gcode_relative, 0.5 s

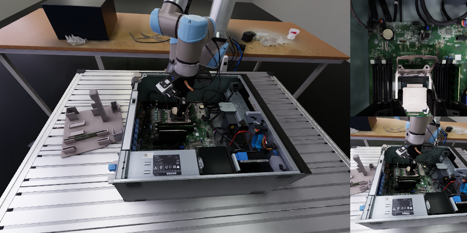R 312 -33 66, 5 -5 -100, 100 -1 5, 44. Camera 732 -108 506, -65 10 -75, 7 100 7

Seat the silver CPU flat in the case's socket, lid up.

G91 G1 X1.2 Y0.3 Z-10.0 A0.0 B0.1 C-0.2 S4.0
